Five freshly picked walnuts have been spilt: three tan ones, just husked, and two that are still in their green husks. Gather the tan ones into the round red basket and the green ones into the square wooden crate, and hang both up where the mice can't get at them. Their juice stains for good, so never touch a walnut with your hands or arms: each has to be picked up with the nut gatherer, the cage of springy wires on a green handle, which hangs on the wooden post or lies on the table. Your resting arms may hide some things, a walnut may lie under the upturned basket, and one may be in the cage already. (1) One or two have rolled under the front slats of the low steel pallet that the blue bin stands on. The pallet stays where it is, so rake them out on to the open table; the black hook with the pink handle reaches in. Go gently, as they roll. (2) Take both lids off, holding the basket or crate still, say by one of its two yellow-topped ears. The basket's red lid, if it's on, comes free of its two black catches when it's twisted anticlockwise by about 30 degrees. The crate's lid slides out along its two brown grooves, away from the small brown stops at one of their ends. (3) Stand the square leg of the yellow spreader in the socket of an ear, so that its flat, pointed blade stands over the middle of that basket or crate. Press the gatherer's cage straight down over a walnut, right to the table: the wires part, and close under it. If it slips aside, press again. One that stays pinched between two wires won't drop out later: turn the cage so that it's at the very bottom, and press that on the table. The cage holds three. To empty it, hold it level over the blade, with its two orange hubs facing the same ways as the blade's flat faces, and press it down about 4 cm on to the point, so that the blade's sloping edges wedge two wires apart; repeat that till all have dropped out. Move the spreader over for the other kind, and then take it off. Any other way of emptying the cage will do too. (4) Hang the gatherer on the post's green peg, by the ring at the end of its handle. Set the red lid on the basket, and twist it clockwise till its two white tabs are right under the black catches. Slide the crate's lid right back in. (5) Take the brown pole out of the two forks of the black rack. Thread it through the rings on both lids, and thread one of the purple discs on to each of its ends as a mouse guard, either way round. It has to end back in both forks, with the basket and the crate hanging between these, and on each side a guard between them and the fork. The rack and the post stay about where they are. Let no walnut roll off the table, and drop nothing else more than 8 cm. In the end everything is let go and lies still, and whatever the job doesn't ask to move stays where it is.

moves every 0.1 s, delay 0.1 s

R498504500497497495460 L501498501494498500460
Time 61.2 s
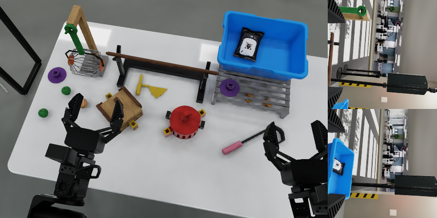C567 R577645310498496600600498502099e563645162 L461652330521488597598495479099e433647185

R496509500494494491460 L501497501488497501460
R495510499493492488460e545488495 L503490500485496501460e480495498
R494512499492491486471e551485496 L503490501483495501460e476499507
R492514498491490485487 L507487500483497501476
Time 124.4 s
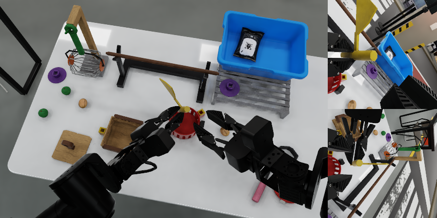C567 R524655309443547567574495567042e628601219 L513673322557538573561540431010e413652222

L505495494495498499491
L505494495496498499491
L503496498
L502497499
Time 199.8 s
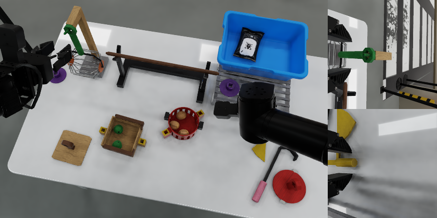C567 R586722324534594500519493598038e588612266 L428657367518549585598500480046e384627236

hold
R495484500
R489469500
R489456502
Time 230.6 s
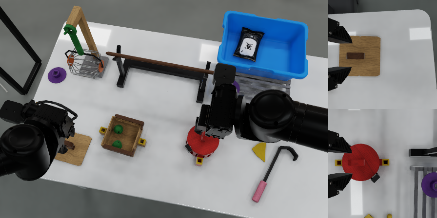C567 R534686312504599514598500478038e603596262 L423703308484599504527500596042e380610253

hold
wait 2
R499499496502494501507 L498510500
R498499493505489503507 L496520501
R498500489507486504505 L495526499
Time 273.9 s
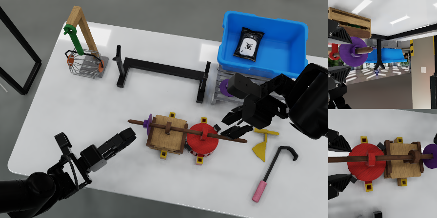C567 R548690318455589499528515595044e612606250 L476698313581505558509400496038e386623253

R513506530504519500500 L514479502509511511500
R512507531504519499500 L512481502509511511500
R510506531504518499500 L513480501509511511500
R511506530504518500500 L513480501509512512500
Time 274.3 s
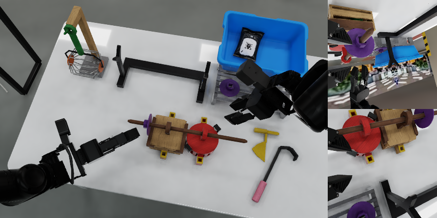C567 R553693331458589517553509584044e610609250 L481690313588513545524405480037e383615254

R511506531504519500500e488519502 L513480501509512511500
R511507531503519500500e485520504 L512481502509511511500
R510506530503519500500 L513483501509511511500
R512506530504519500500 L513484502509512511500
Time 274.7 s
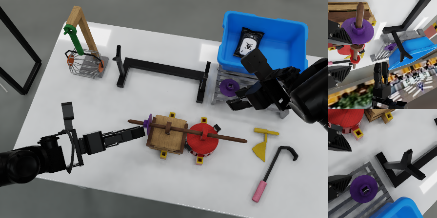C567 R558695345467588533575503567044e605616252 L486684313592525531536414463037e380608256

R511506530504519500500 L513486502509512511500
R512508529503519500500 L512488503510511512500
R506505517502511500500 L513491502510511512500
R502503503500503501500 L513493502509512511500
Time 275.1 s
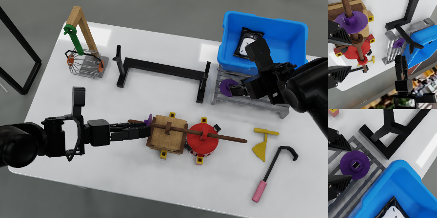C567 R562697356476586545588499548044e599620254 L490681313590539520543427446037e380605259

L514495502509512511500
L514496502509512511500e507502510
L514496501509512511500e508503511
L514496502509511511500
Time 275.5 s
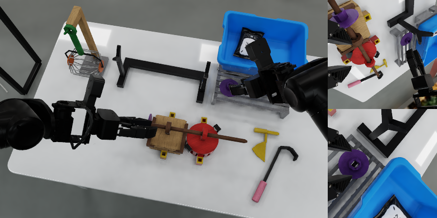C567 R562697356475586545588500548044e598620254 L495681313585552510543443431037e383604263

L514496501509512511500
L514496502510512511500
L514497502510512512500
L514497500509512512500
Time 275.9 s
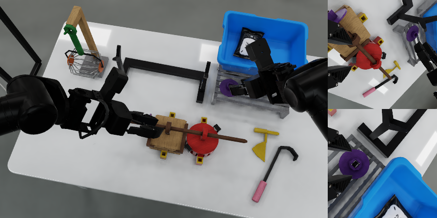C567 R562697355475586544588500548044e598620254 L499682313575566503539460417037e388604270

L514496501509512511500
L514498501509512511500
L514500501509512512500
L513501500509512512500
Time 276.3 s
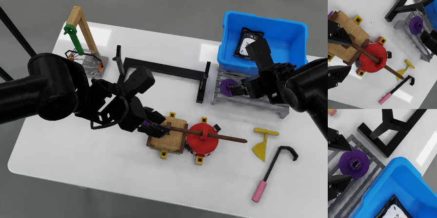C567 R562697355475586544588500548044e599620254 L504682314562578501530477407037e396603279

L512502501510512511500
L512504501509512512500
L513505499509512512500
L513504502509512512500e532500518
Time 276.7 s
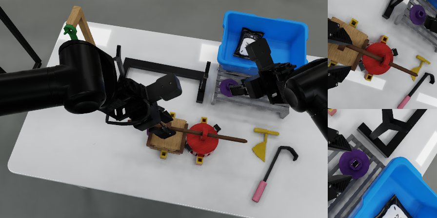C567 R562697355475586544588500548044e599620254 L509684314548588502515494401037e408601288

L510506502509512512500
L513505501509512511500
L507503500505507507500
L507503500504506506500
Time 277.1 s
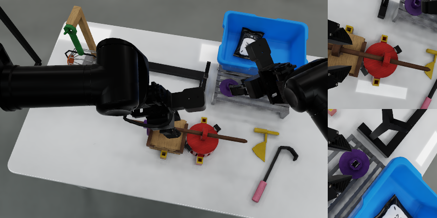C567 R562697355475586544588500548044e599620254 L513686314535594506500506400037e420600294

L505505502505507508500
L509504498505508508500
L504502501503504504500
L504502501503504504500
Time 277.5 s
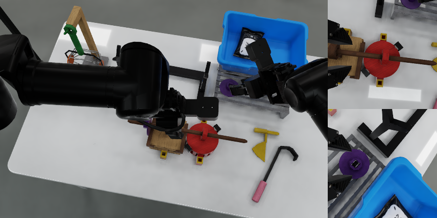C567 R562697355475586544588500548044e599620254 L515687314526596509490512401037e429598297

L504503502505505506500
L508503499505507507500
L505503501504505506500e521487505
L503501501502502503500e511489503
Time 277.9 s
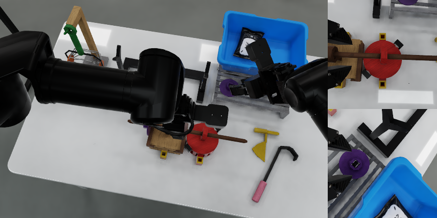C567 R562697355475586544588500548044e599620254 L517689314518597513482516403037e435596298

L501499504
hold
hold
hold
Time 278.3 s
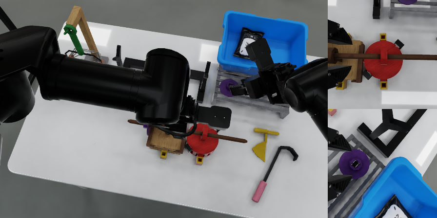C567 R562697355475586544588500548044e598621255 L517689315518597514481517403037e437595299

R498508505500499499500 L503509501500501499500
R496517510500498499500 L504517502
R492522510500497500500 L502522500499500499500
R495522510499497500500 L503522500
R497518508 L503522500
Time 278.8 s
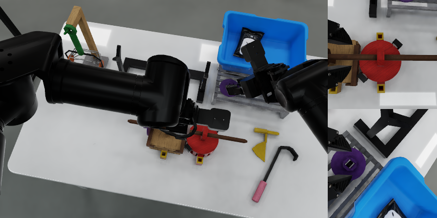C567 R560705359474586543586501551044e593621257 L519696316520597514481518403037e438598299

R497512508500498499500 L504522500499499499500
R499506504500499499470 L502513500499499499463
R499502501500500499470 L499505499500500500463
R499499501500500500477 L501500500500500500473
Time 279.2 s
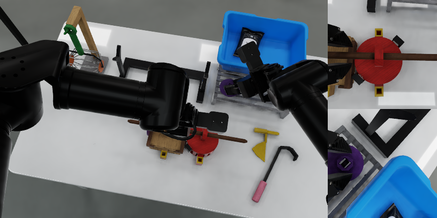C567 R560708361474587543586500552026e590621260 L519701316520597513482517403013e439601298

R498499501500499500489 L500500500500500500489
R498499501500499500489 L500500500500500500489
R498499501501499500489 L500500499500500500489
R499489501
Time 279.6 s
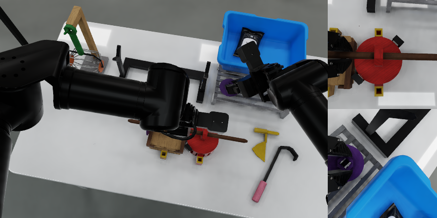C567 R559708361473586543585500552026e590621260 L520701316520597513482517403013e439601298

R500482500
R501481502
R500484502
R501487501
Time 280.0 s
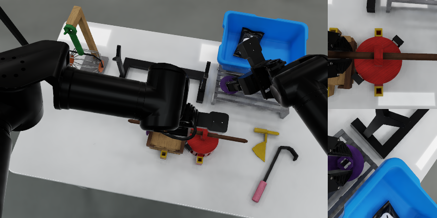C567 R559702361473586543585500553026e592619260 L520701316520597514482517403013e439601298

R501488501
R501490501
R501491501
R501491501
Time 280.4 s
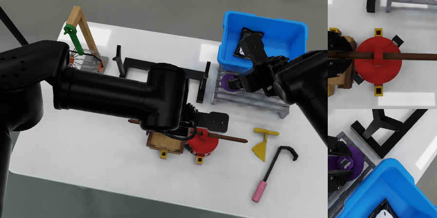C567 R559699361473586543585500553026e593618259 L520701316520597514482517403013e439601298

R501491501
R501492501
R501495501
R501497501
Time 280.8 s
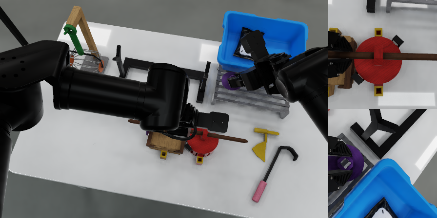C567 R559696361473586543585500553026e594618259 L520701316520597514482517403013e439601298

hold
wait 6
R506501490498503505490
R512501480496506510490
R520504472495508513490
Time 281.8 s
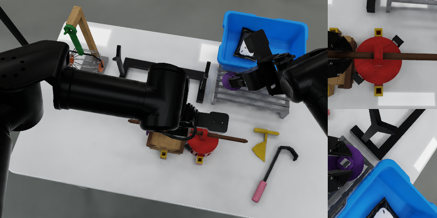C567 R562695357469585542587508549026e598618256 L520701316520597514482517403013e439601298

R517504470495508516490
R511504481497505510490
R512503481497505509490
R511501474496506514490
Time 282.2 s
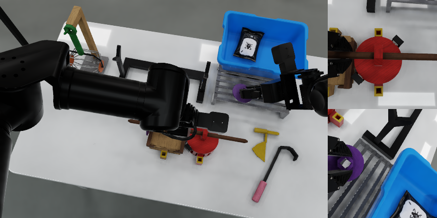C567 R566696348457581540587527541026e605621247 L520701316520597514482517403013e439601298

R516505481497505508490
R512504481497505509490
R511501475496506515490
R516505480496505509490
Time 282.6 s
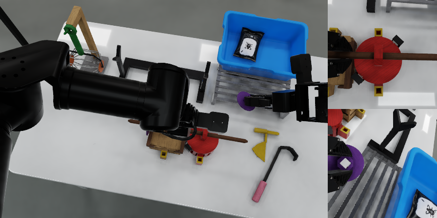C567 R573696339446574540584544531026e610622239 L520701316520597514482517403013e439601298

R513505480496506509490
R512502474496507514490
R516506480496505508490
R511504482496505509490
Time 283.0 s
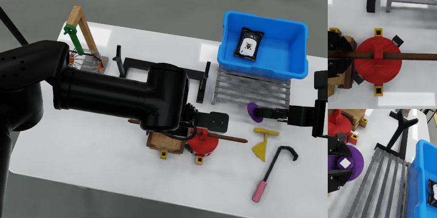C567 R578697331440569541580556522026e615622231 L520701316520597514482517403013e439601298

R508501478496507515490
R515507473494509515490
R510506476494509516490
R505505480494509516490e498510487
